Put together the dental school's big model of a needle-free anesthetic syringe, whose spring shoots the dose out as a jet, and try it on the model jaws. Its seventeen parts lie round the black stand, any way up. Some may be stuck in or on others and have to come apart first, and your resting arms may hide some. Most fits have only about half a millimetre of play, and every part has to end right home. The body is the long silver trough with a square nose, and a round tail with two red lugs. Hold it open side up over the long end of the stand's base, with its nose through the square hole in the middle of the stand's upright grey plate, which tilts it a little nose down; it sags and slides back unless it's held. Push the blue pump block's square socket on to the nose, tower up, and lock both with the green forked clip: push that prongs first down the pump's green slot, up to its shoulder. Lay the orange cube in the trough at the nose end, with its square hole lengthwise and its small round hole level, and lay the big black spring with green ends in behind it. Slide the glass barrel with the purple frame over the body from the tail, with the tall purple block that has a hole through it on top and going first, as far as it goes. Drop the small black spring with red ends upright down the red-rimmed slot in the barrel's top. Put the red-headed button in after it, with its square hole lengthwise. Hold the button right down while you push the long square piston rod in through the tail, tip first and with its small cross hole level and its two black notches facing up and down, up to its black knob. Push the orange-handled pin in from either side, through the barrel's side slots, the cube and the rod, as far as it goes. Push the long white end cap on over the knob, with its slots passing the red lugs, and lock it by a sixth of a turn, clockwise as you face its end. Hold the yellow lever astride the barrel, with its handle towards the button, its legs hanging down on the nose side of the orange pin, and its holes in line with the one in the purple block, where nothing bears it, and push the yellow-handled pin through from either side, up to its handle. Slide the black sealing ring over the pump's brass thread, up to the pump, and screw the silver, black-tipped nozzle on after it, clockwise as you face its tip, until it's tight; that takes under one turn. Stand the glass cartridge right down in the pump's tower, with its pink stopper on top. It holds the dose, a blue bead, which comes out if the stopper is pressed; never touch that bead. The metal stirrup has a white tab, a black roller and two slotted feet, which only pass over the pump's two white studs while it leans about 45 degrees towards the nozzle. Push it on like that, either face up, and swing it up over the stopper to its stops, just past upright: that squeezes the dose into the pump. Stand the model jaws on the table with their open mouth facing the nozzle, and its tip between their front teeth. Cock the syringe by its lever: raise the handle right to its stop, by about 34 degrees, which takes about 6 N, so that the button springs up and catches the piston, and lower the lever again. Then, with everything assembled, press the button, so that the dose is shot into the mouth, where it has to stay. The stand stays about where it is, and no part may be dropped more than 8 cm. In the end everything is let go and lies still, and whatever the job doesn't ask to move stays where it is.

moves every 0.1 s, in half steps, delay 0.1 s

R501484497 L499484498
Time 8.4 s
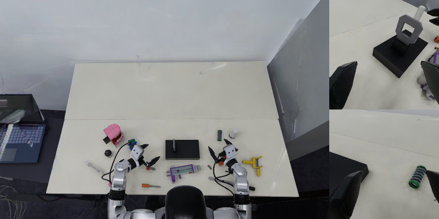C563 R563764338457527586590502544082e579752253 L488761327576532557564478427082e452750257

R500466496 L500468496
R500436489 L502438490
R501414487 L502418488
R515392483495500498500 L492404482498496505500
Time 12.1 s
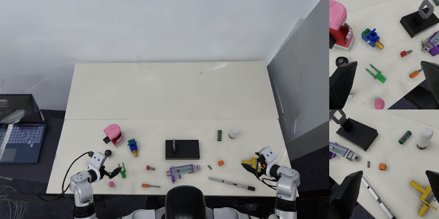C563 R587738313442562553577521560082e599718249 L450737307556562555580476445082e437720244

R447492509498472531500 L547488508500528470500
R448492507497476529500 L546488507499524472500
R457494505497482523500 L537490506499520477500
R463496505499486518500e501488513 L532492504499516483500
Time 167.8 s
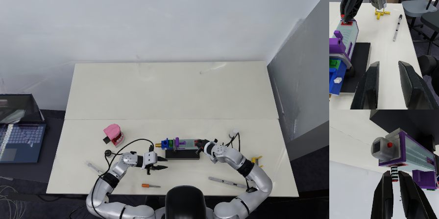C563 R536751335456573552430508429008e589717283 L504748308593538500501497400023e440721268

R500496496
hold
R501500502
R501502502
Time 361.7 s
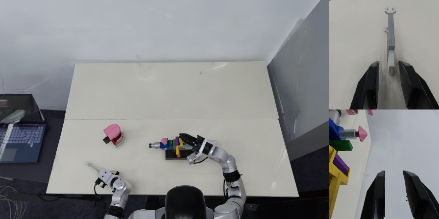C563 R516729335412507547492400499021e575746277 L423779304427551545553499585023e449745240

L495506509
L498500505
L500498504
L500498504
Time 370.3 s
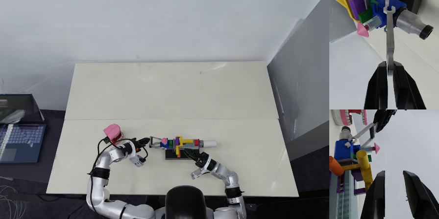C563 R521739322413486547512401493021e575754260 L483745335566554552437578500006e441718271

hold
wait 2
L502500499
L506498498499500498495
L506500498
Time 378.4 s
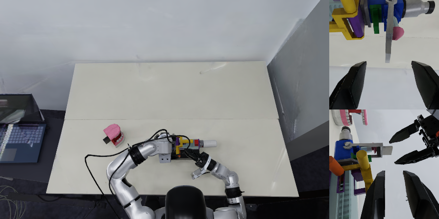C563 R521739322413486547512401493021e575754260 L500733338501585553400504496060e459701291

L454490571535472466500e462514477
L435514556549462457500
L433526526553462456500
L438518496558464452500
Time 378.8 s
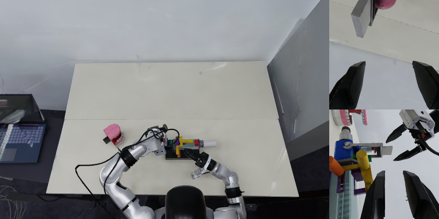C563 R521739322413486547512401493021e575754260 L487737346504571570407529476060e451706285

L445510482560466451500
L440508471559464449500
L438506467559464449500
L427512461558460447500
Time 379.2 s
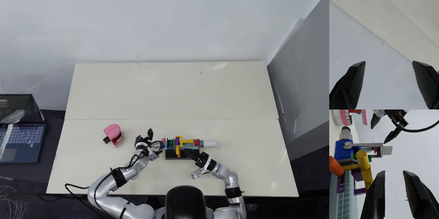C563 R521739322413486547512401493021e575754260 L475744342501546589428562469060e441715272

L417516457556458448500
L405518455553456451500
L405520455550456453500
L399528462544456455500
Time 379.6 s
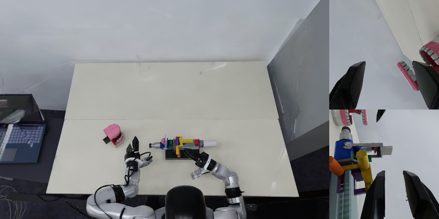C563 R521739322413486547512401493021e575754260 L459751333486521597460588475060e440726263

L389528469541456459500
L396526485536462463500
L406520503535466466500
L425512523530474472500
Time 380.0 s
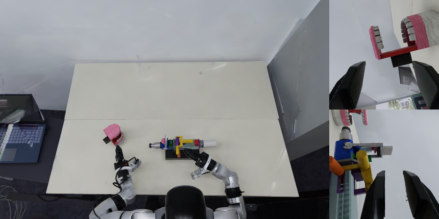C563 R521739322413486547512401493021e575754260 L441758329464506593487599489060e441736255

L439518530521478478500
L459512532515486485500
L473510529511490489500
L489506515505498496500
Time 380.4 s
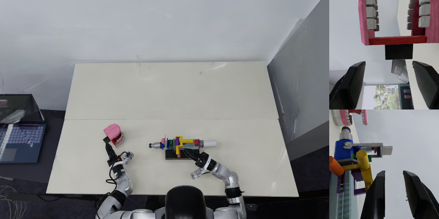C563 R521739322413486547512401493021e575754260 L431760335452501588499600499060e445741256

L499502507
L504500500
L506498500
L507498501
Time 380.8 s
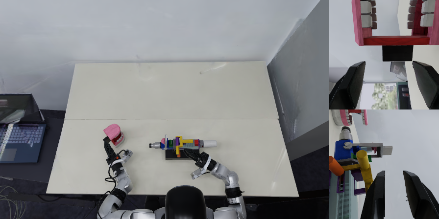C563 R521739322413486547512401493021e575754260 L431761336452501588500600499060e445742257

L506498500
L506498500
L504498500
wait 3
L495506513
L489510526
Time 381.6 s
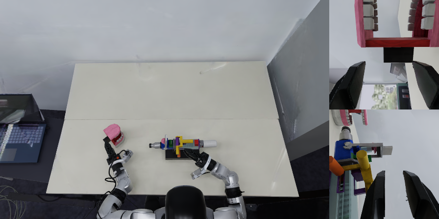C563 R521739322413486547512401493021e575754260 L431761336453500588500600499060e445742258

L487510525
L487512521
L488514518
L491512519
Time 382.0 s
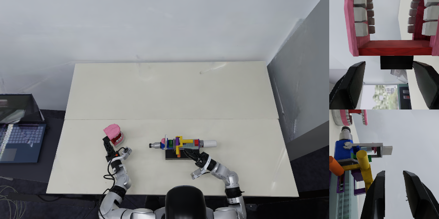C563 R521739322413486547512401493021e575754260 L429762340453500588499600500060e446743261

L495508513
L495508513
L495506513
L494508516
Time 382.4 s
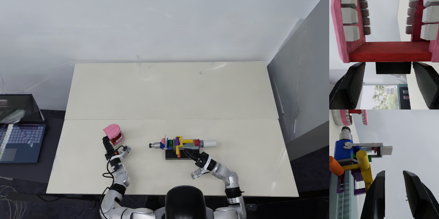C563 R521739322413486547512401493021e575754260 L428763342453500588499600500060e447743263

L494508516
L496508510
L499504507
L502502504
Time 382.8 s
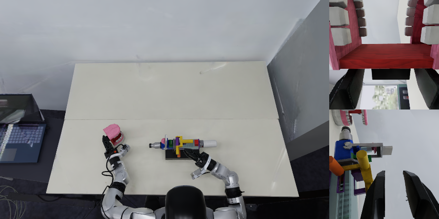C563 R521739322413486547512401493021e575754260 L427764344453500588499600499060e448743264

L502502504
L502502504
L502502504
hold
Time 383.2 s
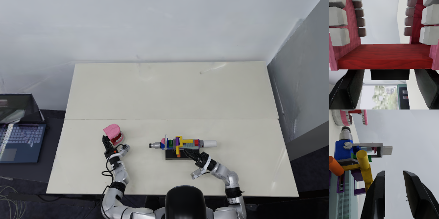C563 R521739322413486547512401493021e575754260 L427764344453500588499600499060e448743264

hold
L501500502501500497460
L500500500501500497460
L500500500500500500460
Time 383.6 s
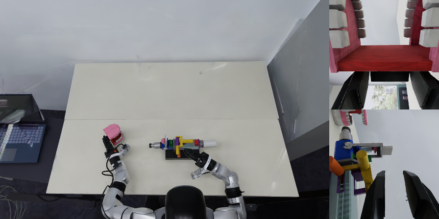C563 R521739322413486547512401493021e575754260 L427764344453500588500600500044e448743265

L500502500499500498460
L500502500499500498460
L500502500499500498460
hold
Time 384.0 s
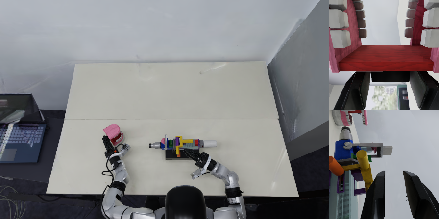C563 R521739322413486547512401493021e575754260 L427764344453500588500600500044e448743264

hold
L499488498
L498478496499500503490
L500480496
L497482497
L496484500504498505490
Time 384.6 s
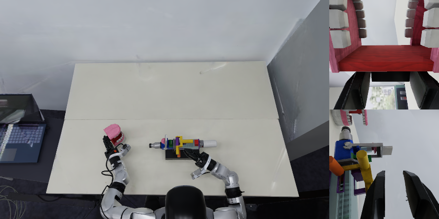C563 R521739322413486547512401493021e575754260 L428764344454504589502600497044e447742264

L494482500504498505490
L494482500504498505490
L494482500506500504490
L496486502506500504490
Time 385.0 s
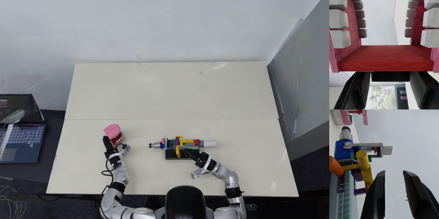C563 R521739322413486547512401493021e575754260 L427763344454504588501600497044e447742264

L496488502506500504490
L498494501
L500496500
L503496501
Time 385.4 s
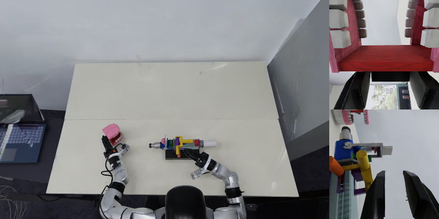C563 R521739322413486547512401493021e575754260 L426762344453501588500600499044e447742264

hold
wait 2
L518472506499514498490
L533446510497526499490
L561446505496540495490
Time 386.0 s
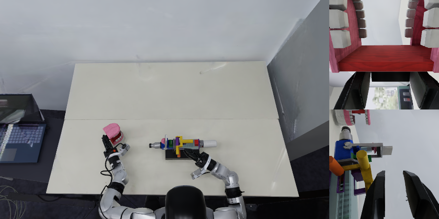C563 R521739322413486547512401493021e575754260 L428756345459500591498600499044e445740262

L579466497494544492490
L556488494496530491490
L555496486500530494490
L557502476501534497490
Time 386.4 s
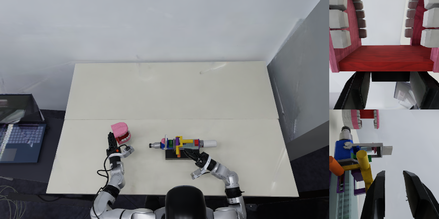C563 R521739322413486547512401493021e575754260 L439752344480502598500600498044e441733258

L566514472502542499490
L566522476502546499490
L552534480502540499490
L538544482498530501490
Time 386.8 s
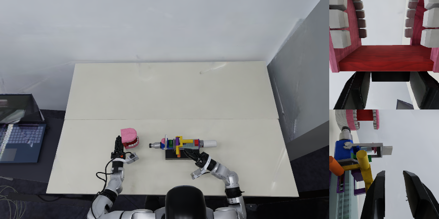C563 R521739322413486547512401493021e575754260 L450754340506500600499600500044e440732256

L529544486497522499490
L521538489497516499490
L518528492497510499490
L516522496
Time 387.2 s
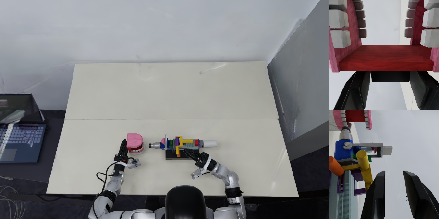C563 R521739322413486547512401493021e575754260 L455760338517500598498600500044e440733256

L514518496498502496490
L512516497
L510516498499502498490
L510516498
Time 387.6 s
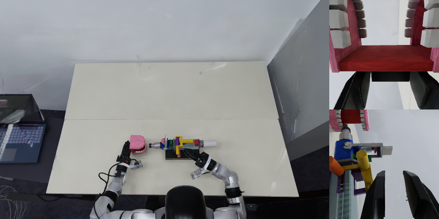C563 R521739322413486547512401493021e575754260 L458762337520499598499600501044e441735256

L508516499
L504512498
L497508499
L496506500
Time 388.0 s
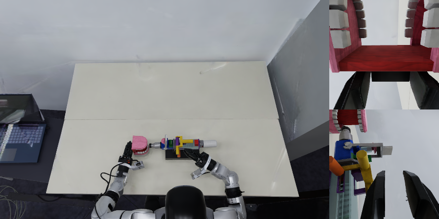C563 R521739322413486547512401493021e575754260 L460763337521499598499600501044e442736256

L497506499
L497506499
L497506499
L497504499
L497504499
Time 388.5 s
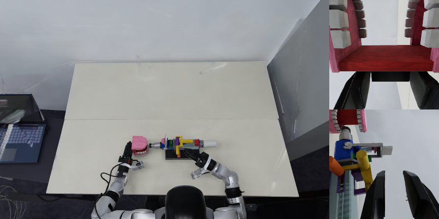C563 R521739322413486547512401493021e575754260 L459763337521500598499600500044e442736256

hold
hold
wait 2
L506502500
L513502499
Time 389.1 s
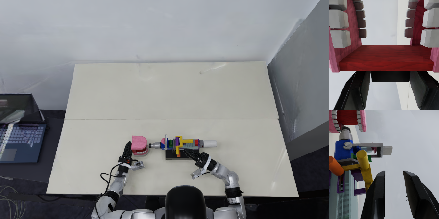C563 R521739322413486547512401493021e575754260 L459763337520500598500600500044e442737256

L514502498
L517502499
L519504499
L516502497
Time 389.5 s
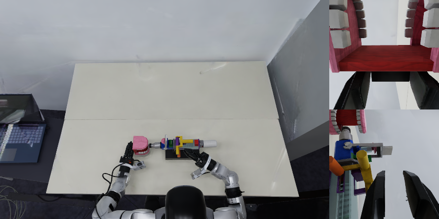C563 R521739322413486547512401493021e575754260 L461764337519499598501600500044e442737256

L514502498
L513504499
L511504500
L509504501
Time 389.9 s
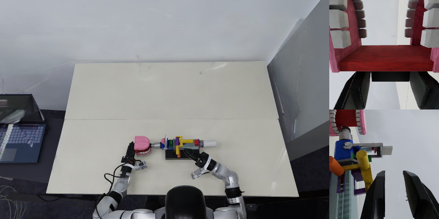C563 R521739322413486547512401493021e575754260 L462764337519499598500600501044e443738256

L508504499
L508504499
L506504500
L506504500
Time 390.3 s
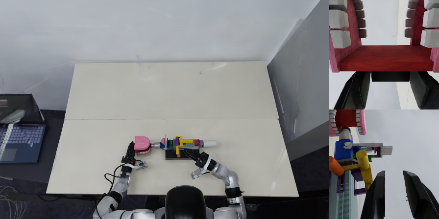C563 R521739322413486547512401493021e575754260 L463764337519499598500600501044e443738256

L506504500
L504504498
L504502498
L504502498
hold
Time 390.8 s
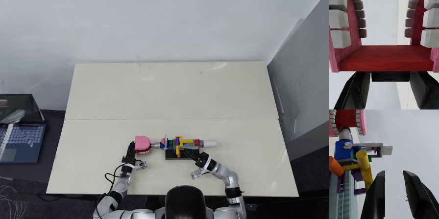C563 R521739322413486547512401493021e575754260 L463764337519499598500600501044e443738256

hold
hold
hold
L497502499498500501514
L497500499500498500512
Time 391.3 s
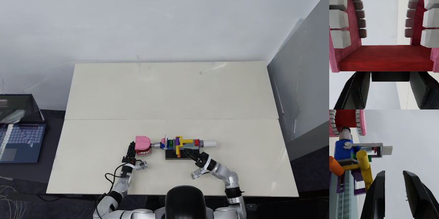C563 R521739322413486547512401493021e575754260 L463764337520499598500600501044e443738256

L497500499500498500509
L492498501
L494498502
L494498502
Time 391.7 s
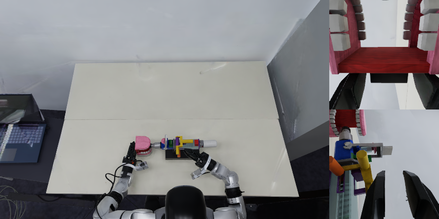C563 R521739322413486547512401493021e575754260 L464764337520500598500600500054e443738256

L496498502
hold
hold
hold
hold
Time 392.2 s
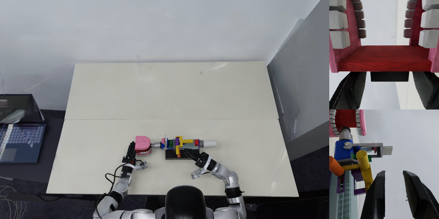C563 R521739322413486547512401493021e575753260 L463764337519500598500600500054e443738256

R510500504486500497512 L497500484
R521498509474500496512 L496502469
R531492513458500498507 L494502455
R534490514449500498500 L491498452500500500500
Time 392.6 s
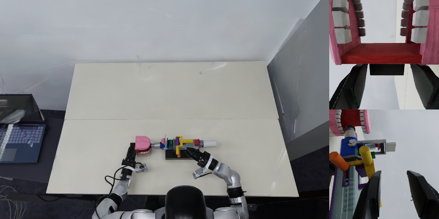C563 R525740323413496549509401506032e579751261 L463765332519500598500600500054e442736253

R537488517436500499500 L479492446494490492500
R536490519427498496500 L470486443489480485500
R533490521418498496500 L481464454484466472500
R529492522415498495500 L498446468481454465500
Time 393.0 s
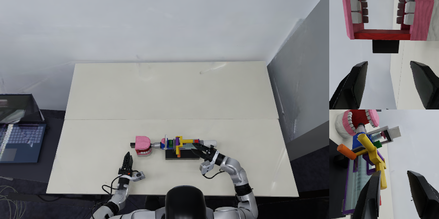C563 R531738327413520546504411545032e585744265 L458763322508505600507600494054e439731247

R526488520413500495500 L511440485476464454500
R526482520413502494500 L512444493475478446500
R522490517414504493500 L508458499477502447500
R517504510416506492500 L506466504483520451500
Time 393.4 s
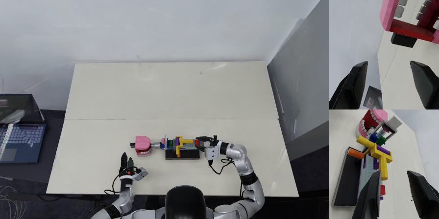C563 R534735331415543529499443582032e588734276 L458754320494520598537591483054e438724243

R508518509425506493500 L506470508490528461500
R504522514431506492500 L506462515497528467500
R496526517443506494500 L513456514503524477500
R494526518452506494500e477466538 L512464508499518483500
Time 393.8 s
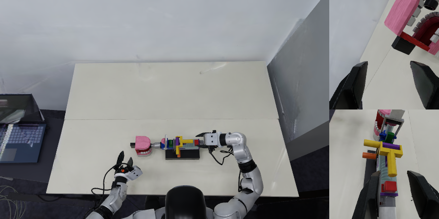C563 R534739332417556509498481598032e585727285 L458750321513526596551581471054e438716240

R494522518465504495500e480468530 L510478504498510490500
R494518516471504497500 L505490502498504496500
R497510512484504498500
R499500509494502500500
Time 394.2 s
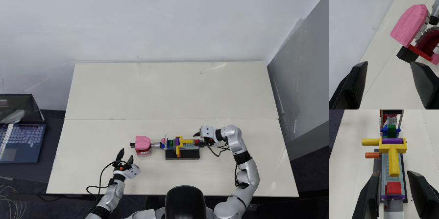C563 R532744334419559499499500600032e581723290 L460747321518525595553579469054e438715239

R503492507
R501488508 L499504498
R500486506 L499504498
R500486506
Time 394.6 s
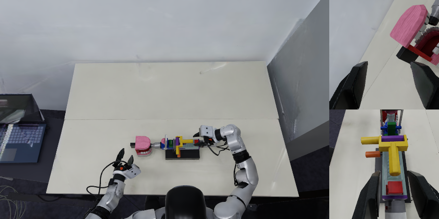C563 R532744334419559499499502600032e580723290 L460747321518525595552579469054e438715238

R500488506
R502492504
R501496502
hold
